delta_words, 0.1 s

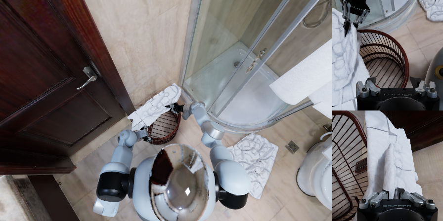R 17 1443 480, -74 62 26, -42 -73 55, 17. L -91 1387 269, 40 88 28, 32 16 -94, 75. Camera 1954, 1 95 30, 100 -1 0

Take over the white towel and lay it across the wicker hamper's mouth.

R right 4 down 3 near 1 tipaway 0 close 6 L right 30 down 58 near 13 tipnear 5 ccw 1 tipright 1
